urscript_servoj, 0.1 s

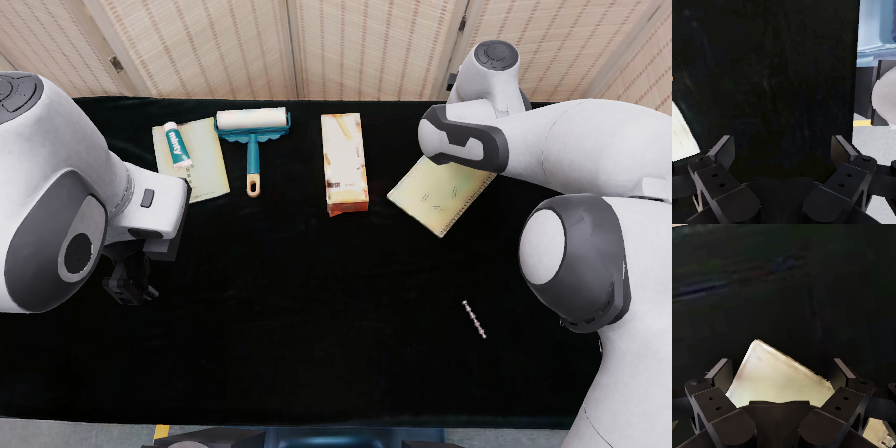R joints -9 49 12 -92 -18 146 -24, 719 -232 9, 13 -2 -99, -13 -99 0, 85. L joints -1 -40 1 -154 1 111 45, 317 255 289, -6 1 -100, -100 0 6, 85. Camera 152 -9 867, 38 3 -92, 7 -100 -1
servoj([-0.1642, 0.8492, 0.2118, -1.6023, -0.3136, 2.5462, -0.4274]) # right
rq_move(1) # right
servoj([-0.0094, -0.6937, 0.0119, -2.6963, 0.0135, 1.9426, 0.7861]) # left
rq_move(0) # left

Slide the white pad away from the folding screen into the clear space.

servoj([-0.1776, 0.7605, 0.1976, -1.7520, -0.2934, 2.5738, -0.3295]) # right
rq_move(0) # right
